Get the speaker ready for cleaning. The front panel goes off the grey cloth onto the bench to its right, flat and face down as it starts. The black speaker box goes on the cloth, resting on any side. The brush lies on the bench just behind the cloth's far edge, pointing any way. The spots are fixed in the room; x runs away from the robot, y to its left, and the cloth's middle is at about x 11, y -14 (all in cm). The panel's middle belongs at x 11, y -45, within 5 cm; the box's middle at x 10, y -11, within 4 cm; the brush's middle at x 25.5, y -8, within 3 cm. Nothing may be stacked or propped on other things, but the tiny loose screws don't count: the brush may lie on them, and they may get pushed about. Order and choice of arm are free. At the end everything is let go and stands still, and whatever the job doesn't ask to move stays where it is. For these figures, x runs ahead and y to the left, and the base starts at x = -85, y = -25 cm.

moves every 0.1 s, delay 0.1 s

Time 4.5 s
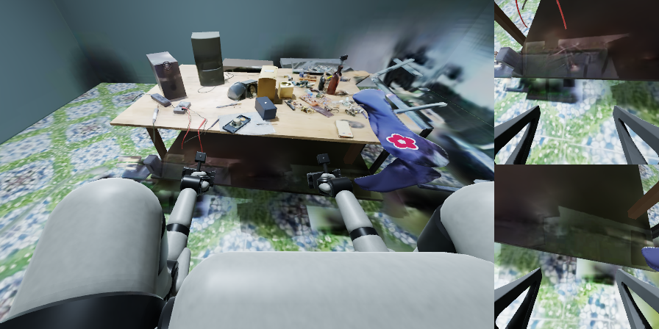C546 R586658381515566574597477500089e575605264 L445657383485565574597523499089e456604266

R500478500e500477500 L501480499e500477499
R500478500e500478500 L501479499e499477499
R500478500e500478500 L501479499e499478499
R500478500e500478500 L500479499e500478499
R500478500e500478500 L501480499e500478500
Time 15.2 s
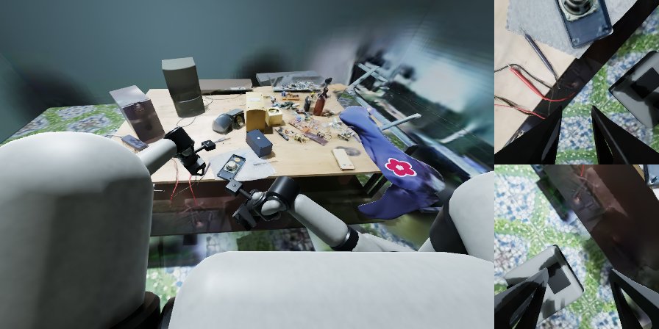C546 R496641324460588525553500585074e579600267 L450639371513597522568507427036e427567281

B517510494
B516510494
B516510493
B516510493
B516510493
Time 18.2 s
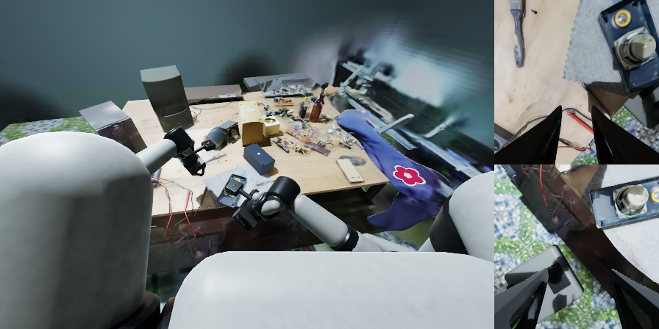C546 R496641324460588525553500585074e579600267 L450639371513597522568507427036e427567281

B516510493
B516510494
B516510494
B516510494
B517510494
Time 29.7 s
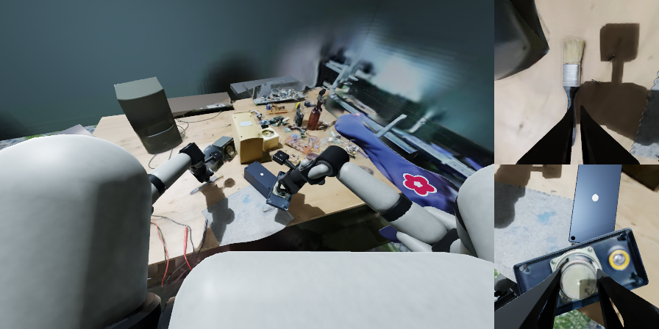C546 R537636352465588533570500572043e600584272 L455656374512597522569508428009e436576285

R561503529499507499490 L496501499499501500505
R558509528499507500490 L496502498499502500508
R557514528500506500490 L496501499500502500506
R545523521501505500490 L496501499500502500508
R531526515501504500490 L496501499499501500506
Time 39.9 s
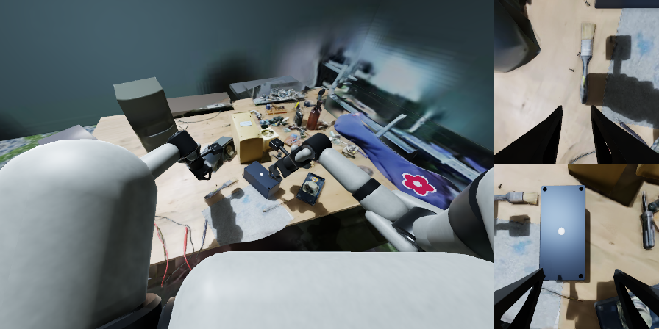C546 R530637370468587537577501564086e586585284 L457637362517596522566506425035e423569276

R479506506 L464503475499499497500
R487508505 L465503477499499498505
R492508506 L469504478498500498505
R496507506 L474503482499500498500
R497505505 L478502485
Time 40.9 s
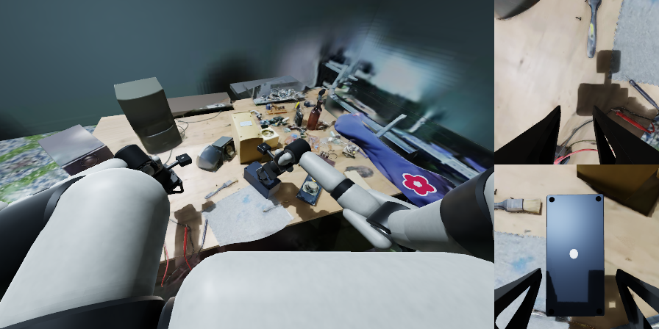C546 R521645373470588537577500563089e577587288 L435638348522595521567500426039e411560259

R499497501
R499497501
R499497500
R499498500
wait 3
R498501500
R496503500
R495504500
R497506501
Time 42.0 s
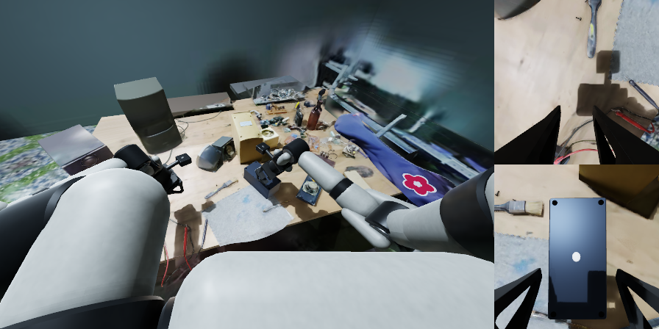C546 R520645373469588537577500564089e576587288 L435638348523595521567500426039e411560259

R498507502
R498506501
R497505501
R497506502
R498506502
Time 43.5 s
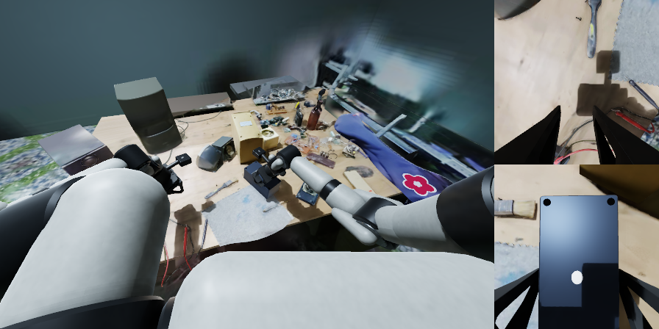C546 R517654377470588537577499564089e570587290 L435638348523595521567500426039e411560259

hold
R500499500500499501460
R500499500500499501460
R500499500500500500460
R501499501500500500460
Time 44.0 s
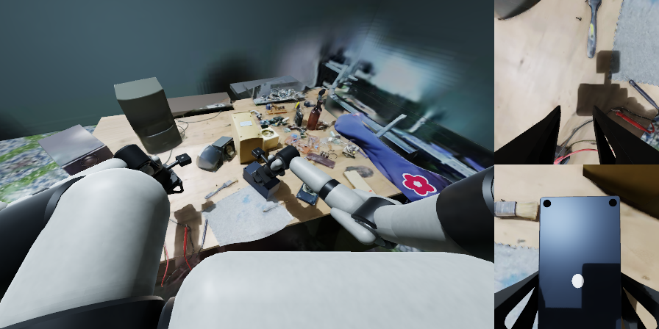C546 R516654377469588537577500564079e570587290 L435638348523595521567500426039e411560259

R501499501501500500460
hold
hold
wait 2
R500491500
R500482500
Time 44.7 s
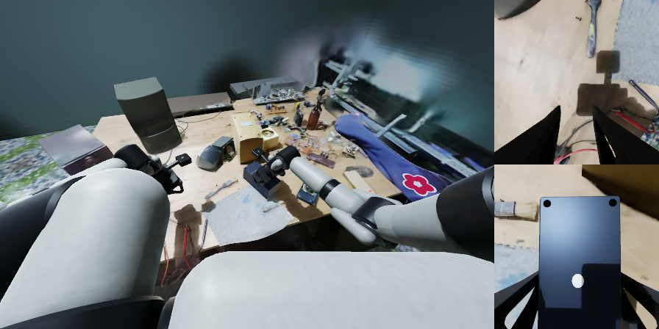C546 R516654377469587537576500564079e570587290 L435638348523595521567500426039e411560259

R493470492499499500490
R488461485500498500490
R476466470501494500490
R468480454500492500490
R463496443498490500490
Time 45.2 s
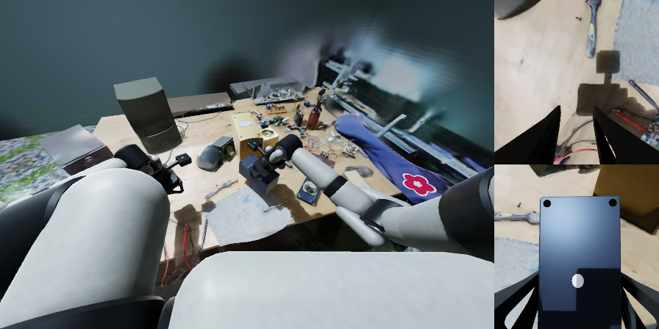C546 R510638370467586538573498569079e573587288 L435638348523595521567500426039e411560259

R465504442497491500490
R468506447498492500490
R467507450499492501490
R474513460499493500490
R482516470499495499490
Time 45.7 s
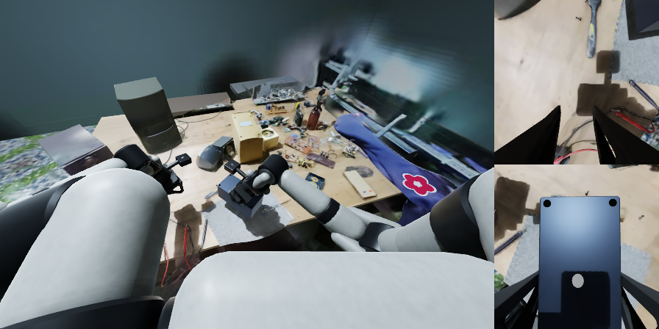C546 R492641342461587529560500580079e572595280 L435638348523595521567500426039e411560259

R490518485
R494519493
R498518496
R498515498
R499511500
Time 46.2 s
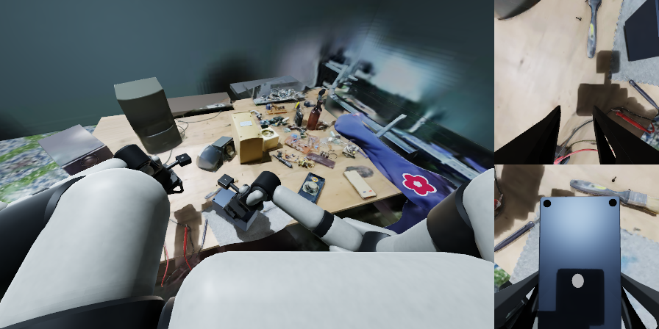C546 R488650336461588528558499582079e570597277 L435638348523595521567500426039e411560259

R499510499
R498507498
R498507498
R497503498e497503495
R497501497e497503495
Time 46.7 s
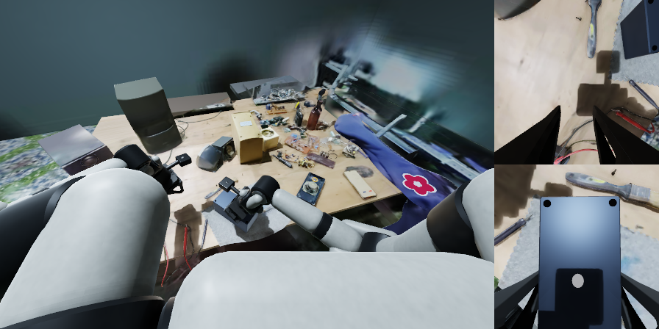C546 R489654337462588529558498581079e570598276 L435638348523595521567500426039e411560259

R496499496
R498499498
R498499498
R499499498
hold
hold
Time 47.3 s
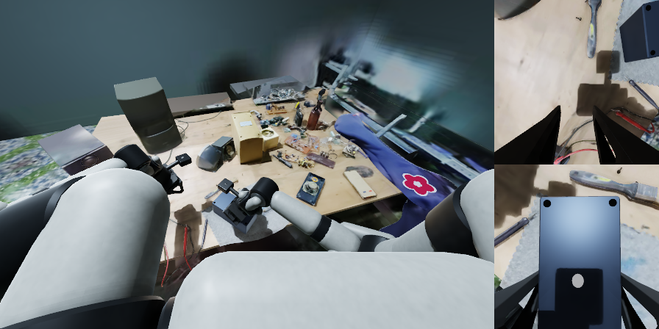C546 R488654336461588528557499582079e569598275 L435638348523595521567500426039e411560259

hold
hold
R500499500500500500514
R500499500500499500512
R500499500500500500511
hold
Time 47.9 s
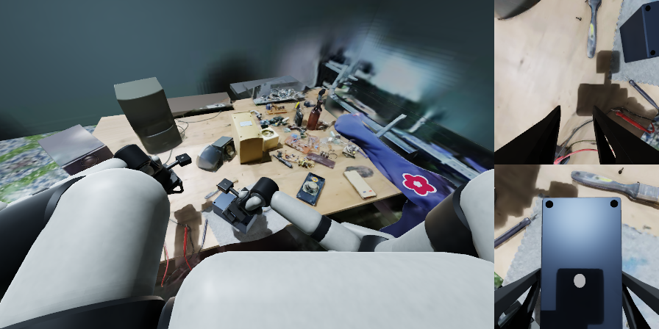C546 R487654335460588528557500582088e569599275 L435638348523595521567500426039e411560259

hold
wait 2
R501495501
R501490501
R500483501
R500479500
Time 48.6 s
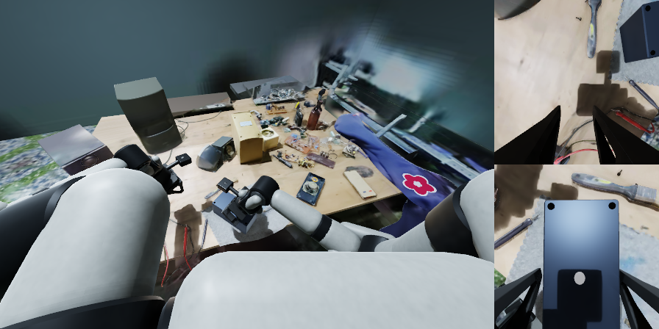C546 R488652335461588528557500582089e569598275 L435638348523595521567500426039e411560259

R499469501
R499461502
R498462503
R498470502
R500486500
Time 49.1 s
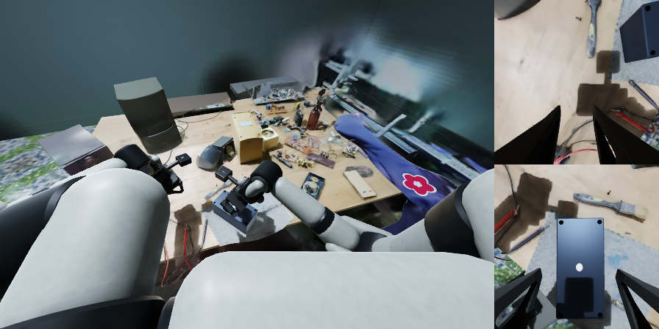C546 R488637335461588527557500582089e568598277 L435638348523595521567500426039e411560259

R500494501
R501498501
R500498501
hold
R500498501
hold
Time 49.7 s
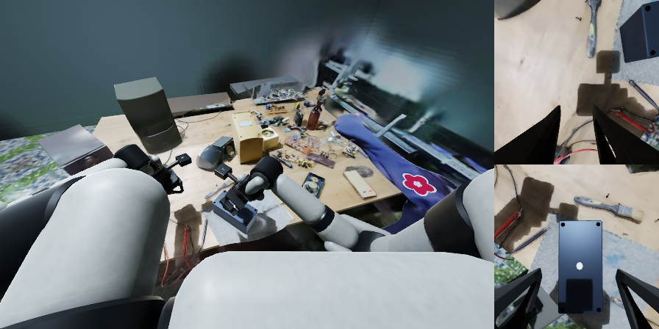C546 R487635335461588528557500582089e568598277 L435638348523595521567500426039e411560259

hold
hold
hold
hold
hold
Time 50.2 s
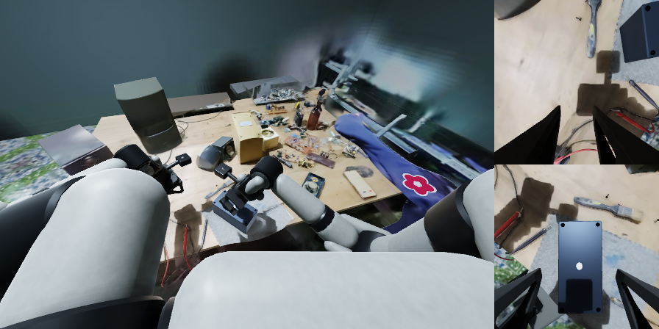C546 R487635335461588528557500582089e568598277 L435638348523595521567500426039e411560259

hold
hold
hold
hold
hold
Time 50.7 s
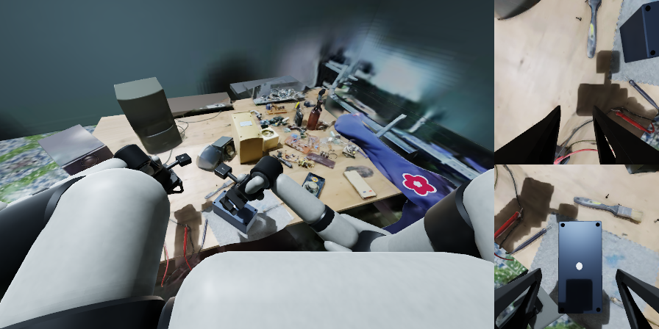C546 R487635335461588528557500582089e568598277 L435638348523595521567500426039e411560259

done
